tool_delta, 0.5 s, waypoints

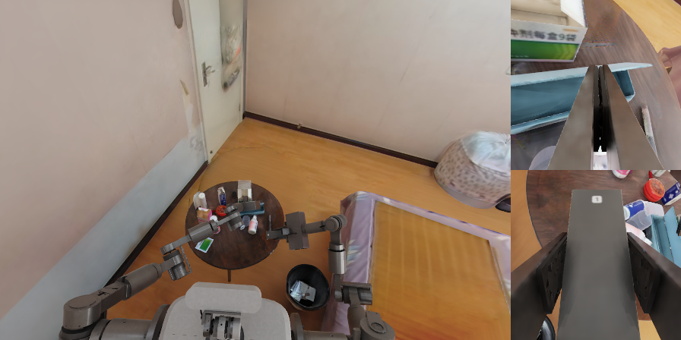R 142 1118 622, -66 71 24, -9 -39 92, 37. L 17 1193 856, 33 72 61, 93 -34 -10, 0. Camera 1858, 2 72 69, 100 -3 0

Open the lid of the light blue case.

R500500501500500500489 L487501503500500500500
